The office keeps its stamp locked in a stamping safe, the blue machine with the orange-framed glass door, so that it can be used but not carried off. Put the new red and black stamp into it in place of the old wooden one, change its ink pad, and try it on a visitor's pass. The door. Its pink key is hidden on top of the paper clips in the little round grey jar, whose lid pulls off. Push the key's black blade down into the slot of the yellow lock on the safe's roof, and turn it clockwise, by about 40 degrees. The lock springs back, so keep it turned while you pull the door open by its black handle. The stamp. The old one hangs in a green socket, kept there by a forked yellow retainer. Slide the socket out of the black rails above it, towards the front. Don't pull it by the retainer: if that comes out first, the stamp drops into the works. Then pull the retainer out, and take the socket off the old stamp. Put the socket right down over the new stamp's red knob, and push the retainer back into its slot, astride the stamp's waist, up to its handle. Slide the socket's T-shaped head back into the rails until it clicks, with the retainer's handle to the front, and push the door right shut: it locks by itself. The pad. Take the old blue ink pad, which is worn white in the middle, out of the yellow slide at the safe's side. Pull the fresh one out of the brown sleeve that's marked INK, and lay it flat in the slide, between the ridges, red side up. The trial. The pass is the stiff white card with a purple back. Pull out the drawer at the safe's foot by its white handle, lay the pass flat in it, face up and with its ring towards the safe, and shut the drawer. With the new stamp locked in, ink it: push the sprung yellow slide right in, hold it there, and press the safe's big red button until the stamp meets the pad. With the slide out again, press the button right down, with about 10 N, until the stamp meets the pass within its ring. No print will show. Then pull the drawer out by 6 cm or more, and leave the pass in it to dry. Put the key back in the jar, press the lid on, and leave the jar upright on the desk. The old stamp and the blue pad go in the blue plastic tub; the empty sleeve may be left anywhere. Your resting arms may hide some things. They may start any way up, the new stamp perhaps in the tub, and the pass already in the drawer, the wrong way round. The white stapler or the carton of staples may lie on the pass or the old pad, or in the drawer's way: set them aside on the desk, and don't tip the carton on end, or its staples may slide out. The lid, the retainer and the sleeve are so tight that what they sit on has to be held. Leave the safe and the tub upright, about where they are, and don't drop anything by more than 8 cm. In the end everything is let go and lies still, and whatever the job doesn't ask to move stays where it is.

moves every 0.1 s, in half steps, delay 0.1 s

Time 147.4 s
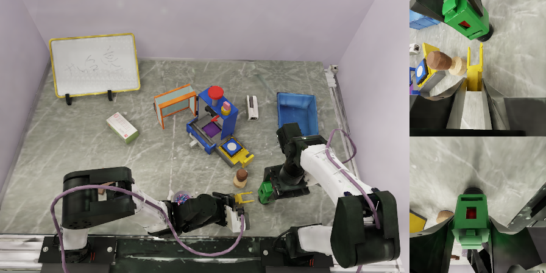C559 R559722337502600498521498402046 L533724331584537539514556418024

L506498500
L513498499
L514498498501500499490
L514498498
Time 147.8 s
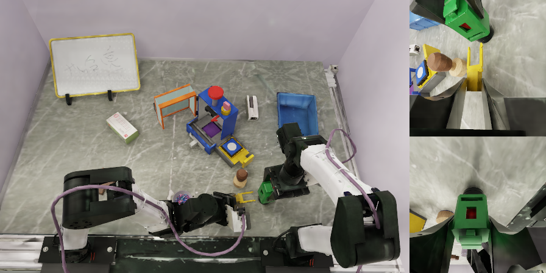C559 R559722337502600498521498402046 L535724331584536540514556418024

L514500495
L514498498
L510498499
L503502497
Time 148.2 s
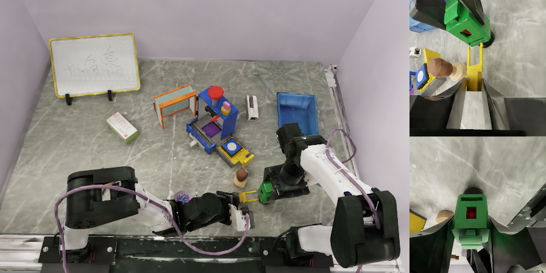C559 R559722337502600498521498402046 L537723332585536540515556418024

L499504496
L499502496
L499502496
hold
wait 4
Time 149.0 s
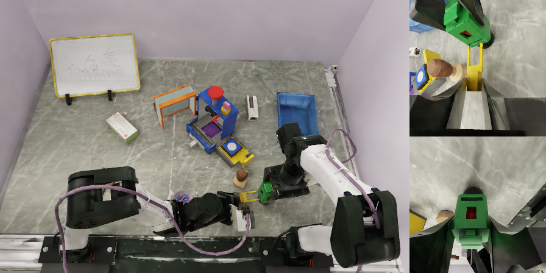C559 R559722337502600498521498402046 L537723331584536540514556418024

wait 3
L503502500
L506502500
L508504500
L511502501
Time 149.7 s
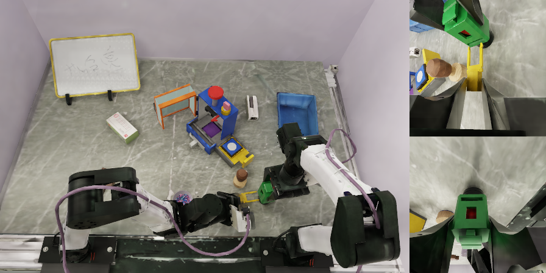C559 R559722337502600498521498402046 L537724331584537540514556418024

L515498502501502499490
L515496502
L513494502
L508494500
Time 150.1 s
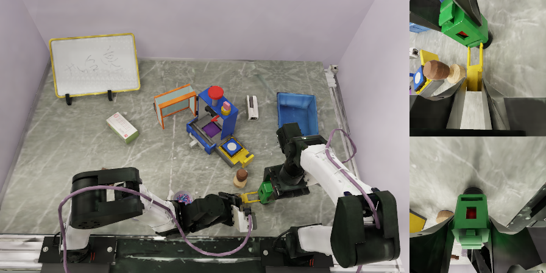C559 R559722337502600498521498402046 L538725331584537540514556418024

L508492500
L508492500
L508492500
L508492500
L508492500
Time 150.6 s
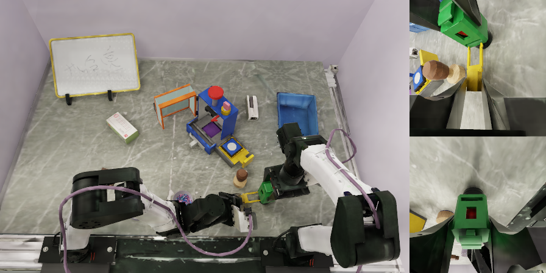C559 R559722337502600498521498402046 L538725331584537540514556418024

L508492500
L507492499
L507492499
L506492500
L506492500
L506492500
L506492500
L506492500
L493492498
L483490496
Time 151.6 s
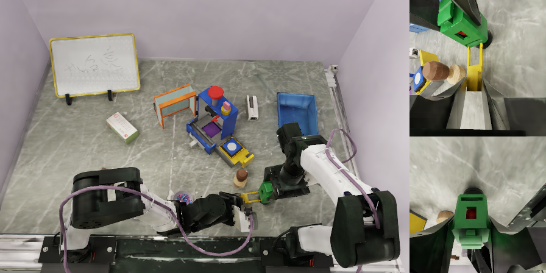C559 R559722337502600498521498402046 L538725332584538540514557419024

L483490496
L475490496502498496490
L468490494
L464490493
L471494494
L479494498
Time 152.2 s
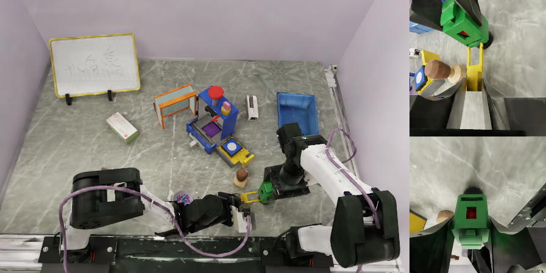C559 R559722337502600498521498402046 L537724331585535540515557419024

L486496499
L492498500
L492498500
L490500501
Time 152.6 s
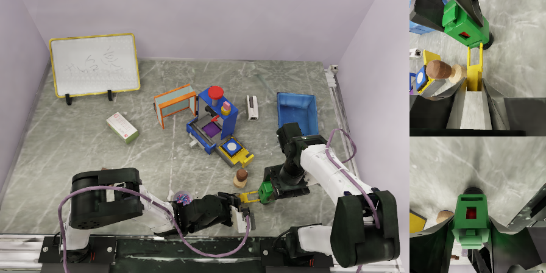C559 R559722337502600498521497402046 L538723331585534540516557419024

L486504499
L486504499
L486504499
L486504499
L486504499
L486504499
L487504498
L487504498
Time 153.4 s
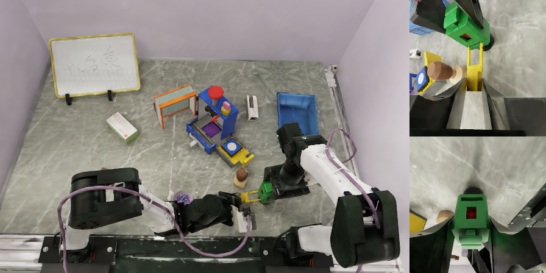C559 R559722337502600498521497402046 L538723331585534540515557419024

L489508499
L489512499
L492512500
L496506501
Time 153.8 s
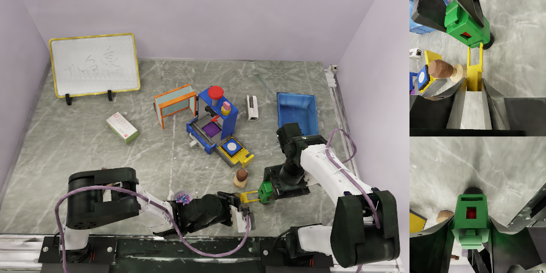C559 R559722337502600498521497402046 L536723331584536540514557419024

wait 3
L503502500
L507502502
L510502502
L513502502
L515502502
L517502504
L521502502
L522502504
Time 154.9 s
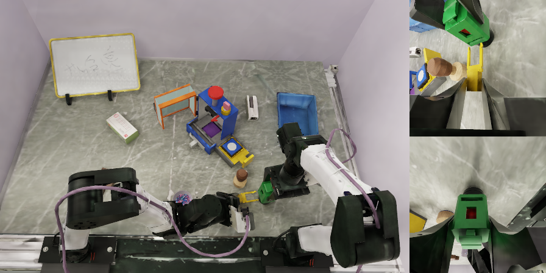C559 R559722337502600498521497402046 L536724331584536541515557419024

L522504504
L518508502
L514512501
L513514502
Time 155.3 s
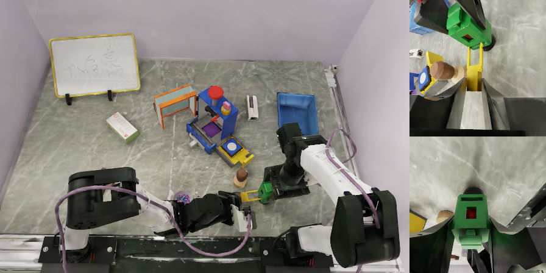C559 R559722337502600498521497402046 L538722332585535541515557419024

L513514502
L510512502
L510504499
L504498499
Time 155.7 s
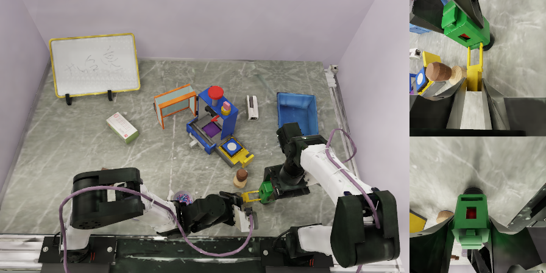C559 R559722337502600498521497402046 L539724332584536541515557419024

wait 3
L508500500499502499490
L517500504499502496490
L524498505
L528498507500500494490
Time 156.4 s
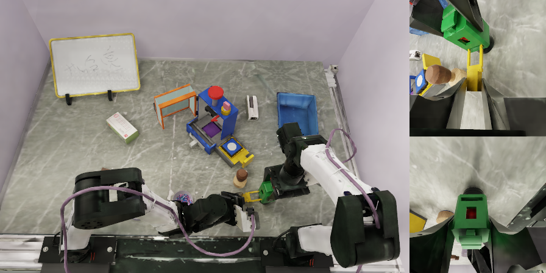C559 R559722337502600498521497402046 L541724332584535541515557419024

L529500508
L531498510
R496500496 L531500510
R493500495 L527500508
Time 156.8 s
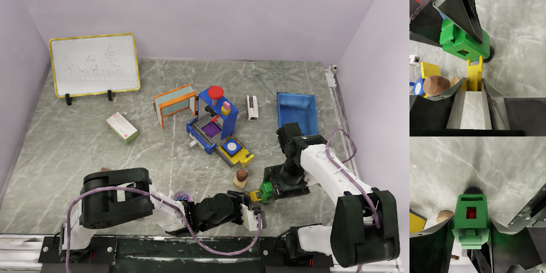C559 R559722337502600498521497402046 L545724333585534541516557419024

R493500495 L520500507
R490500495 L517500506
R486500494 L521500508
R482500492 L524500508
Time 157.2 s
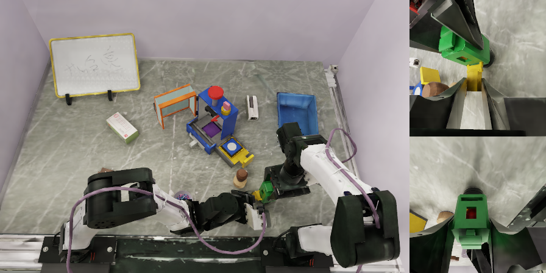C559 R559722337504600498521498402046 L548724334585534541516557420024

R482500492 L521500508
R485500492 L518500508
R486500491 L513502505
R486500491 L510502505
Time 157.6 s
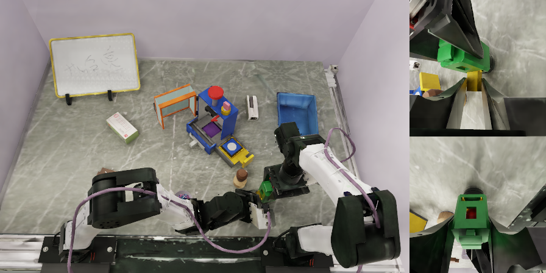C559 R559722337505600499521498402046 L551724334585534541516557420024

R483500491 L507502505
R483500491 L507500505
R483500491497502506490 L507500505
R483500491497502506490 L507502505
R483500491497502506490 L507502505
R483500491497502506490 L507500505
R488500492497502506490 L500502503
R492500494498502507490 L494502503
R492502494498500507490 L494502503
R495502494497502506490 L494502503499500499516
R497502494497500506490 L494502503499500499516
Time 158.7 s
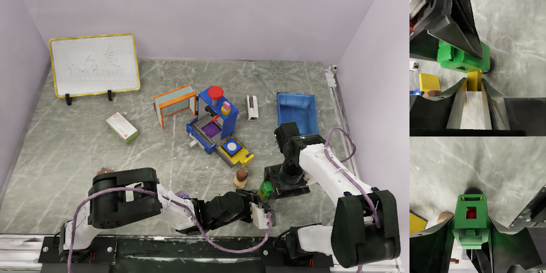C559 R559722337505600499521498402046 L551724334585534541516557420024

R497502494 L494502503499500499514
R502500496 L494502503
L496500504486502494500
L497500503475504488500
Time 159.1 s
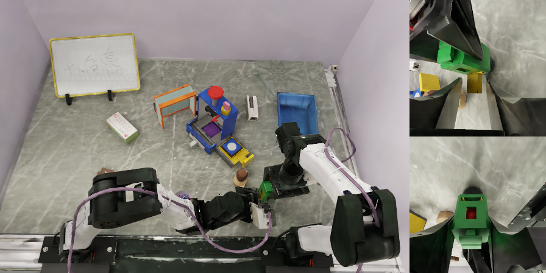C559 R559722337503600498522497402046 L551724334585534541516557419039

L497500500461506481500
L497496503454504480500
L499492499449506479500
L502486493446506476500
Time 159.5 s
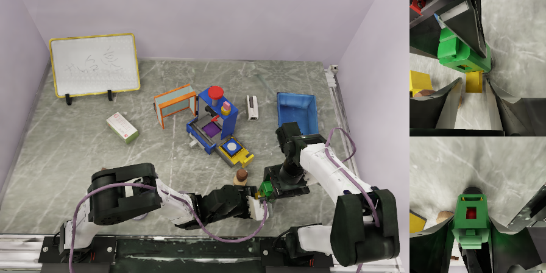C559 R559722337503600497521497402046 L551726336587535534519540410039

L503482489444508478500
L503480489446508479500
L502478487450508481500
L502476487454508482500
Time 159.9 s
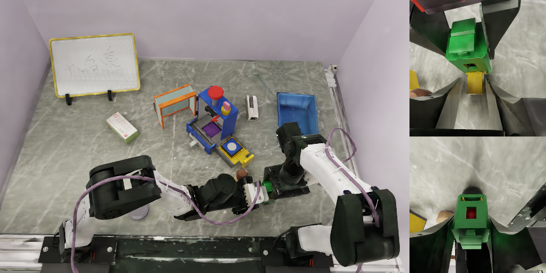C559 R559722337503600497521497402046 L551727336590535525520518404039

L502476487468508486500
L503476489481506491500
L503476489490504492500
L503476492495504494500
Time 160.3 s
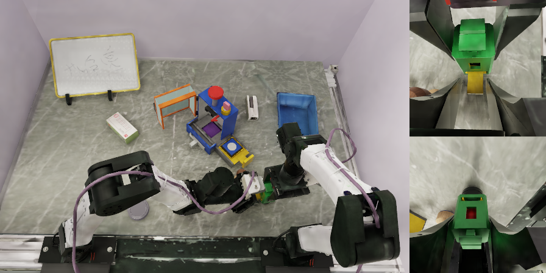C559 R559722337502600498521497402046 L551727335592534519519502402039

L503476494497502494500
L502476496499502496500
L501476499
L501478499
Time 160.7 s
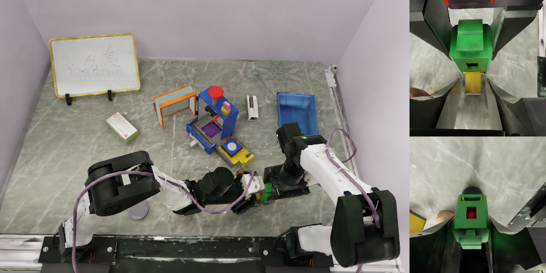C559 R559722337502600498521497402046 L551726334593534517518500402039

L500484500
L499494501
L497506500
L496508501
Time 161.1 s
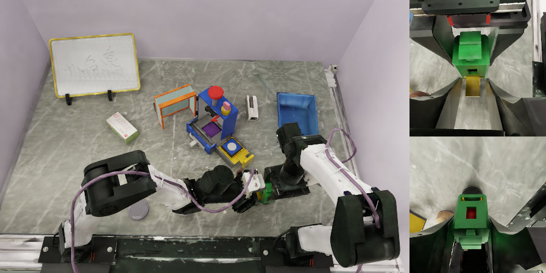C559 R559722337502600498521497402046 L552723334593531517518500402039

L496508501
L497508500
L497506500
L499506501
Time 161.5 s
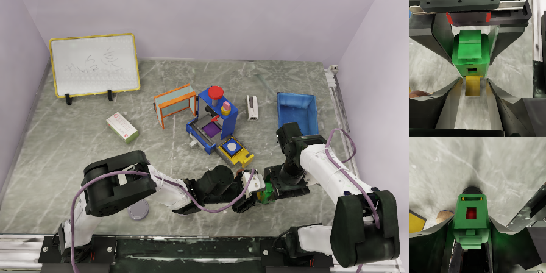C559 R559722336502600497521497402046 L551723335593532517518500402039

L499506501
L499504501
L499504501
L499504501
L499504501
L499504501
L499504501
L499504501
L500504500
hold
L496502498
L493502498500496500500
L493502498500496500471
L496498498500496497471
L501490501502498496479
L503488503502498496489
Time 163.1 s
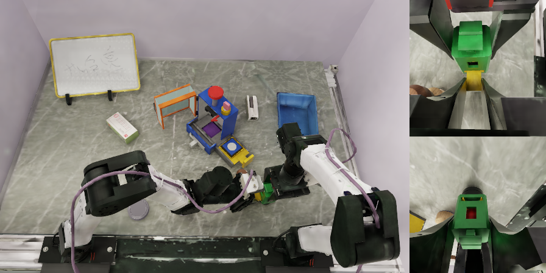C559 R559722336502600497521497402046 L550725334593534517518500402022

L503488503502498496489
L503488500502498496489
L503488500
L503488503
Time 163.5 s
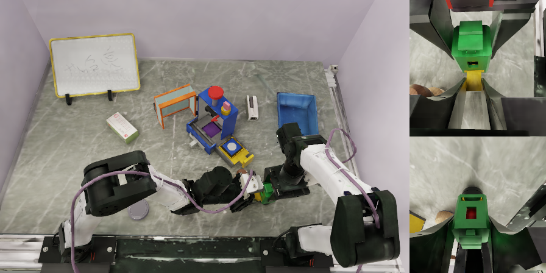C559 R559722336502600497521497402046 L550725334593534517518499402022

L503488506
L503488506
R499500501503500500518 L503488503
R499500501503500500518 L503488503
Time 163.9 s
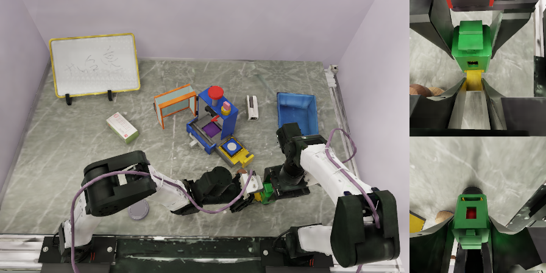C559 R559722336502600497521497402047 L550725334593534517518499402022

R499502501503500500516 L501490504
L504490502
L504490499
R500502506 L506492497
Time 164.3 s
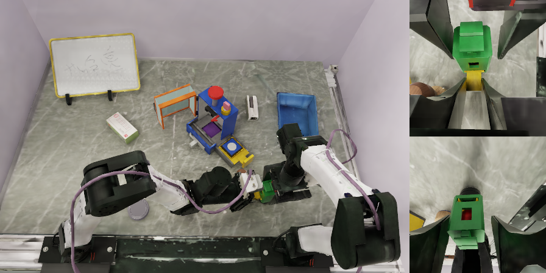C559 R559722336502600497521497402063 L549725335592533519520500402022

R500500506 L506490497
R500500506 L506492497
R498500504 L504492499
R498482504 L504492499
R500466503 L503494500
R500436503 L504494499
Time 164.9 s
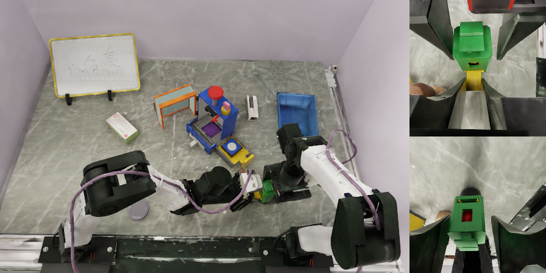C559 R559722336502600498521497402063 L550724335592533519520500402022

R500408503 L503496500
R500420503 L503498500
R502422490
R502426482490500498500 L503498497
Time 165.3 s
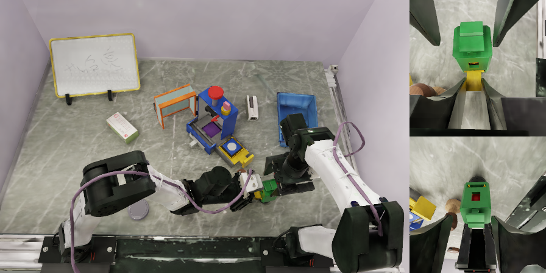C559 R559712339502600502521501402063 L550724335592533519520500402022

R502426485492500500500 L500488497
R502430490 L496478498
R502458485492500500500 L483458496
R502474482492500500500 L468446491
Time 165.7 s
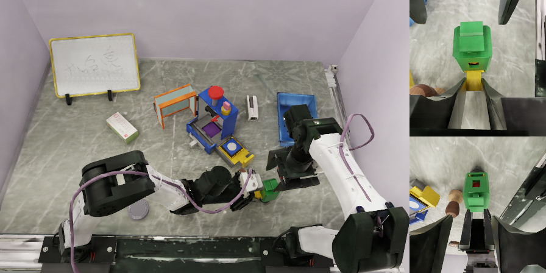C559 R559702338502600501521500402063 L550721335593531519520501402022

R501484486494500500500 L441460480
R500486492 L418482472497500508490
R500486497 L411510473495500513490
R500486497 L403524480494498517490
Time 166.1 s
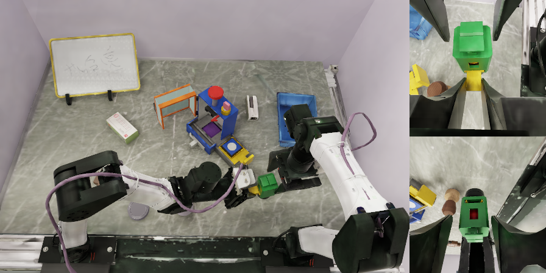C559 R559702337502600498521498402063 L542709332595526519520501402022

R499488499 L403522489494496514490
R499492499 L399516490495494513490
R499496499 L401514504497490511490
L404514520497488511490
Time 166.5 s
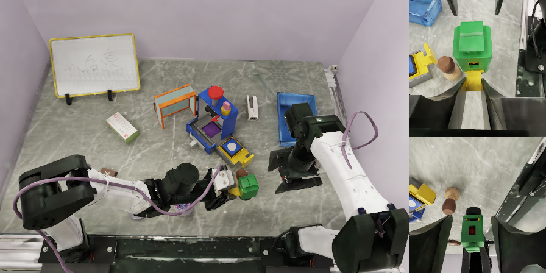C559 R559701337503600498521497402063 L528706331594527522523501403022

L408520536495484513490
L413530550494480514490
L418536553492480515490
L424540556491480517490
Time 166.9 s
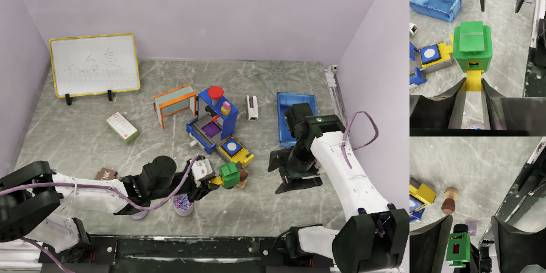C559 R559700337503600498521497402063 L517702338592525531532501405022

L445544537491488517490
L447542537492488515490
L449540542492486515490
L438538554491482514490
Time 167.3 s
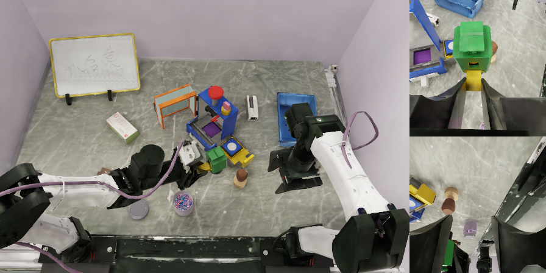C559 R559700337503600498521497402063 L509701348587526541543500409022

L449538542494486514490
L450534543492486512490
L450532543492486512490
L442530555492482512490
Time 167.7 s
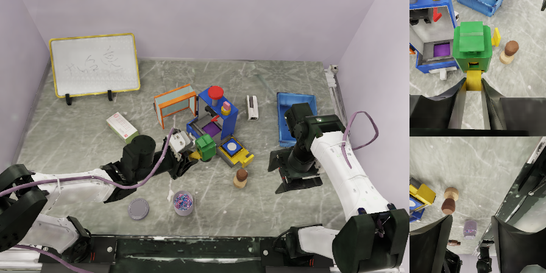C559 R559700337503600498521497402063 L502701356583527549551499414022

L454526545494486511490
L458518546495486510490
L462510551495488510490
L464506552497488508490
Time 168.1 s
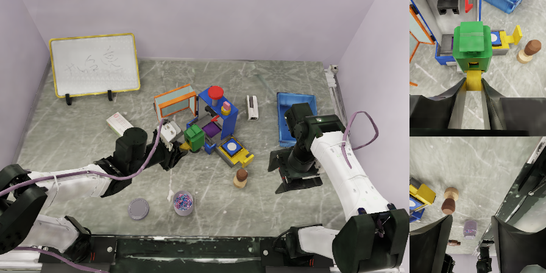C559 R559700337503600498521497402063 L494702364577529557560498420022

L480512561498488507490
L505526553497494508490
L517538539495498510490
L521540535495500510490
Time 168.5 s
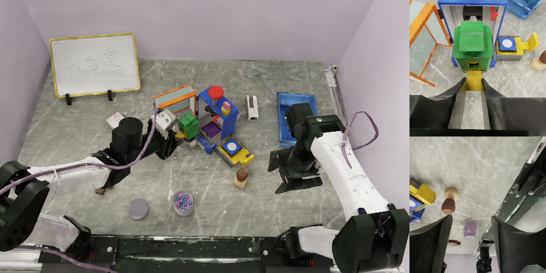C559 R559700337503600498521497402063 L491701373573529562565498424022

L521532529498500507490
L524524532
L524522529
L519520521
